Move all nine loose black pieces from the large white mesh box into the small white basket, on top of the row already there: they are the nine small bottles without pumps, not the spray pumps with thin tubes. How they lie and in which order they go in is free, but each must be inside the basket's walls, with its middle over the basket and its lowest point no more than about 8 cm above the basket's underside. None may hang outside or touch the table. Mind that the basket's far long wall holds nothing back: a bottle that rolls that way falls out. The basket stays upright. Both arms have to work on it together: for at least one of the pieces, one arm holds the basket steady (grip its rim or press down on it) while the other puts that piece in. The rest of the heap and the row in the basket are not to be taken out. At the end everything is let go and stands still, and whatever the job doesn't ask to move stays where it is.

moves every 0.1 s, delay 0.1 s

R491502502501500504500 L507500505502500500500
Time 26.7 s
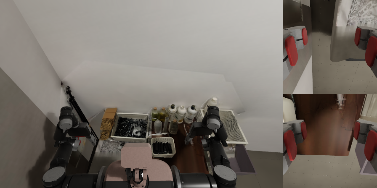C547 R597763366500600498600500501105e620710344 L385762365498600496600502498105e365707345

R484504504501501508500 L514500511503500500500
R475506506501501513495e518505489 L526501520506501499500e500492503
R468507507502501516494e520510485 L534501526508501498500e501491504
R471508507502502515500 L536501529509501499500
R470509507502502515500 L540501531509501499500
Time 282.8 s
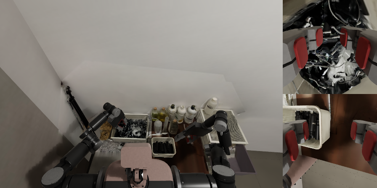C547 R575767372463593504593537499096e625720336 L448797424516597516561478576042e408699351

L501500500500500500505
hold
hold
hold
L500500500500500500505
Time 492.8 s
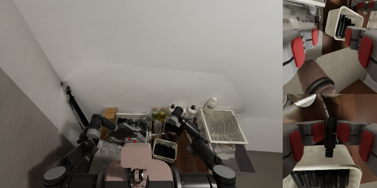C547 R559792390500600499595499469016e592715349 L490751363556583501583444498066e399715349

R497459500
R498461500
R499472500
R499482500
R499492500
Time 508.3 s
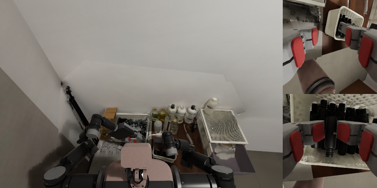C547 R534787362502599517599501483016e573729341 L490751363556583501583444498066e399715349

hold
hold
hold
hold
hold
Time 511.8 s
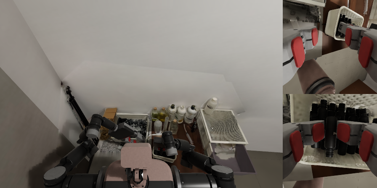C547 R534787362502599517599501483016e573729341 L490751363556583501583444498064e399715349

hold
hold
hold
hold
hold
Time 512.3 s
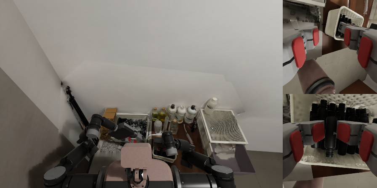C547 R534787362502599517599501483016e573729341 L490751363556583501583444498063e399715349

hold
hold
hold
hold
hold
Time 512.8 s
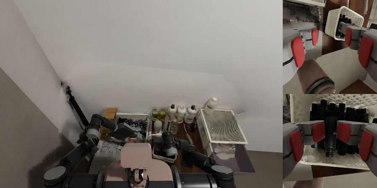C547 R534787362502599517599501483016e573729341 L490751363556583501583444498066e399715349

R500499500500500500507
R500499500500500500507
R500498500500500500507
R500497499500500500508
R500497499500500500507
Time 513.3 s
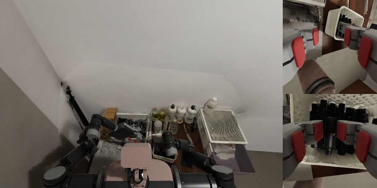C547 R534787362502599517599501483025e573729341 L490751363556583501583444498062e399715349

R500497500500500500510
R499497500500500500506
R499498499500500500511
R500498499500500500505
R500498500500500500506
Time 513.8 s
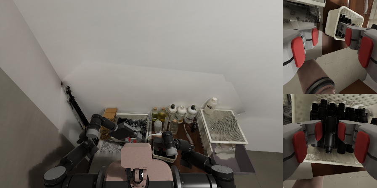C547 R534786362502599517599500483039e572728341 L490751363556583501583444498066e399715349

R501489501499501500500
R502481501497501500500
R505477502496501501500
R509475502496501502500e509476515
R523484503496502503500e529485515
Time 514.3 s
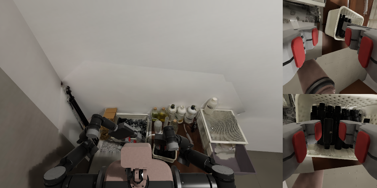C547 R536779362502599513598500482042e569724342 L490751363556583501583444498065e399715349

R539493506497504504500
R546498505496504505500
R548499504496504506500e557502502
R545500504496504506500e562497500
R545500505496504504500
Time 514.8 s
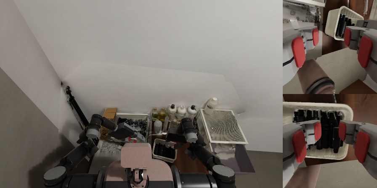C547 R556775364493600505597508476042e592722346 L490751363556583501583444498064e399715349

R528506503498503502500
R512511501e526502493
R503508499e518499497
R504502500
hold
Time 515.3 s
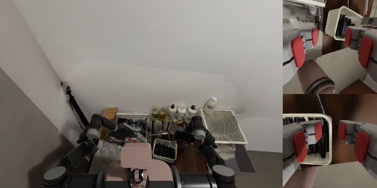C547 R566777366490599503596510472041e607722344 L490751363556583501583444498064e399715349

hold
hold
hold
hold
hold
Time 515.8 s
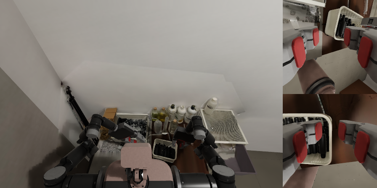C547 R566777366490599503596510472042e607722344 L490751363556583501583444498063e399715349

hold
hold
hold
hold
hold
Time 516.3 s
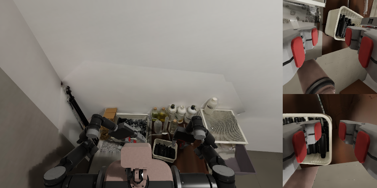C547 R566777366490599503596510472043e607722344 L490751363556583501583444498066e399715349

hold
hold
hold
hold
hold
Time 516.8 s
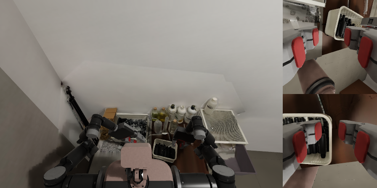C547 R566777366490599503596510472041e607722344 L490751363556583501583444498062e399715349

hold
hold
hold
hold
hold
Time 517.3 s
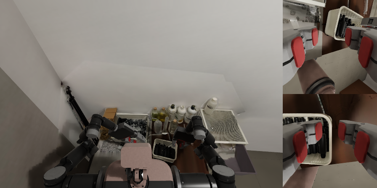C547 R566777366490599503596510472042e607722344 L490751363556583501583444498066e399715349

hold
hold
hold
hold
hold
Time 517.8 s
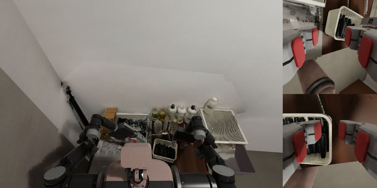C547 R566777366490599503596510472043e607722344 L490751363556583501583444498063e399715349

hold
hold
hold
hold
hold
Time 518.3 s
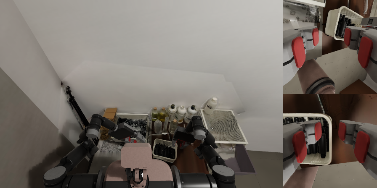C547 R566777366490599503596510472041e607722344 L490751363556583501583444498064e399715349

hold
hold
hold
hold
hold
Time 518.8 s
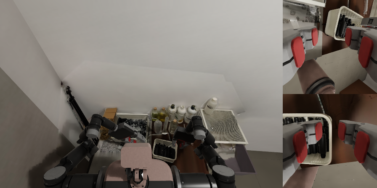C547 R566777366490599503596510472041e607722344 L490751363556583501583444498064e399715349

hold
hold
hold
hold
hold
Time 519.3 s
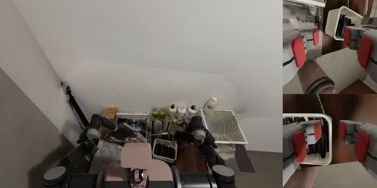C547 R566777366490599503596510472043e607722344 L490751363556583501583444498061e399715349

hold
hold
hold
hold
hold
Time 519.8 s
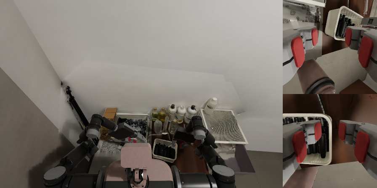C547 R566777366490599503596510472042e607722344 L490751363556583501583444498066e399715349

hold
hold
hold
hold
hold
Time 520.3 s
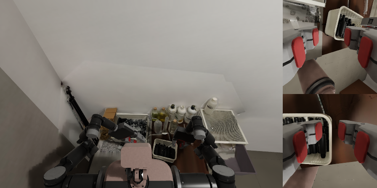C547 R566777366490599503596510472040e607722344 L490751363556583501583444498062e399715349

hold
hold
hold
hold
hold
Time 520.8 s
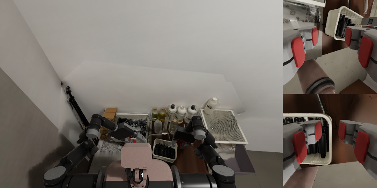C547 R566777366490599503596510472043e607722344 L490751363556583501583444498066e399715349

hold
hold
hold
hold
hold
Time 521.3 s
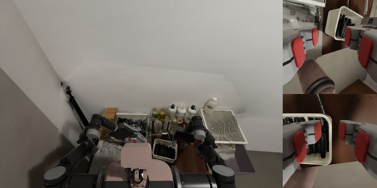C547 R566777366490599503596510472042e607722344 L490751363556583501583444498063e399715349

hold
hold
hold
hold
hold
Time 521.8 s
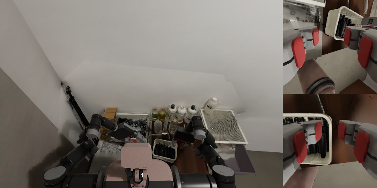C547 R566777366490599503596510472041e607722344 L490751363556583501583444498064e399715349

hold
hold
hold
hold
hold
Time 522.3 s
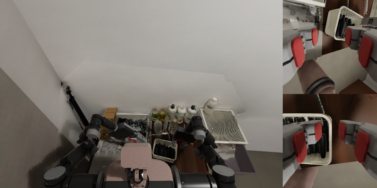C547 R566777366490599503596510472042e607722344 L490751363556583501583444498064e399715349

hold
hold
hold
hold
hold
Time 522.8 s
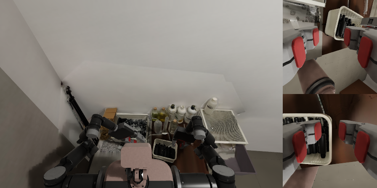C547 R566777366490599503596510472043e607722344 L490751363556583501583444498061e399715349

hold
hold
hold
R500503500500500501495
R499505500
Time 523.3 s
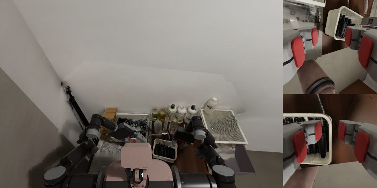C547 R566778365490599503596511473036e608722344 L490751363556583501583444498066e399715349

R499506499
R499505499e507499499
R500505499e508498499
R502505500
R500503500
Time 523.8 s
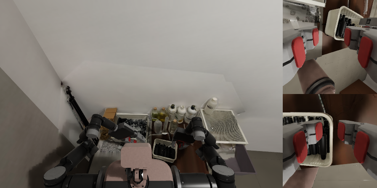C547 R566780365489599503596511473039e610723343 L490751363556583501583444498062e399715349

R500502500
R500502500
R499503499
R499503499
R500503500
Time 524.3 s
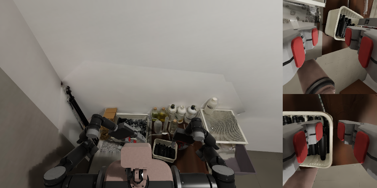C547 R565782365489599503596511473037e610724342 L490751363556583501583444498066e399715349

R500503500
R500502500
R500502500
R500502500
R500502499e505498500
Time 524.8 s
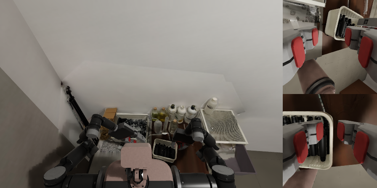C547 R565783365489599503596511473036e610725342 L490751363556583501583444498063e399715349

R500501500499500500486e504497500
R501501500499500500483
hold
hold
hold
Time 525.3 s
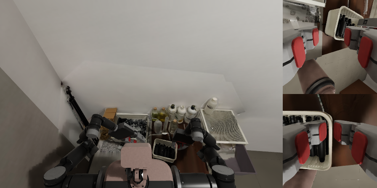C547 R566784365489599502596511473021e611725342 L490751363556583501583444498064e399715349

hold
hold
hold
hold
hold
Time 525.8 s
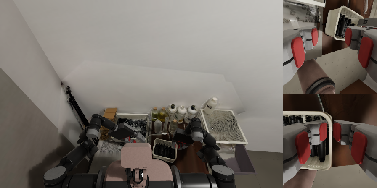C547 R566784365489599502596511473020e611725342 L490751363556583501583444498064e399715349

hold
hold
hold
hold
hold
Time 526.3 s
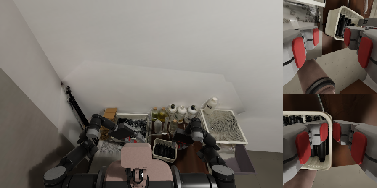C547 R566784365489599502596511473020e611725342 L490751363556583501583444498063e399715349

hold
hold
hold
hold
hold
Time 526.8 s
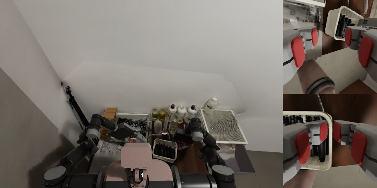C547 R566784365489599502596511473021e611725342 L490751363556583501583444498066e399715349

hold
hold
hold
hold
hold
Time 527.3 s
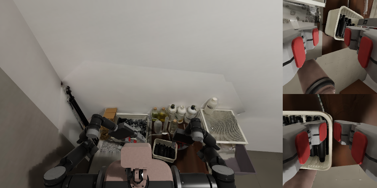C547 R566784365489599502596511473022e611725342 L490751363556583501583444498062e399715349

hold
hold
hold
hold
hold
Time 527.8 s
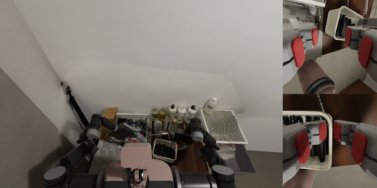C547 R566784365489599502596511473022e611725342 L490751363556583501583444498065e399715349

hold
hold
hold
hold
hold
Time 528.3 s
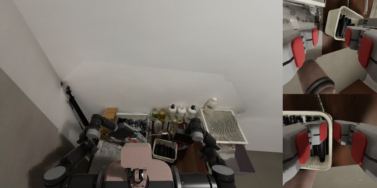C547 R566784365489599502596511473020e611725342 L490751363556583501583444498065e399715349

hold
hold
hold
hold
hold
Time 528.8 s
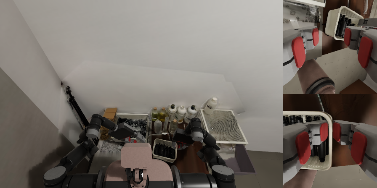C547 R566784365489599502596511473020e611725342 L490751363556583501583444498064e399715349

hold
hold
R500501500500500500490
R500501500500500500491
R500501500
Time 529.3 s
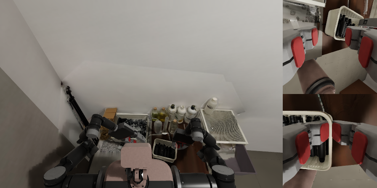C547 R565784365489599502596511473011e611725342 L490751363556583501583444498064e399715349

R500502500
hold
R500501500
hold
hold
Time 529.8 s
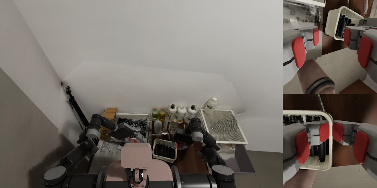C547 R565784365489599502596511473010e611725342 L490751363556583501583444498063e399715349

hold
hold
hold
hold
hold
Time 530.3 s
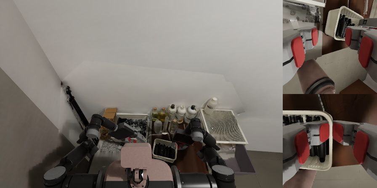C547 R565784365489599502596511473010e611725342 L490751363556583501583444498066e399715349

hold
hold
hold
hold
hold
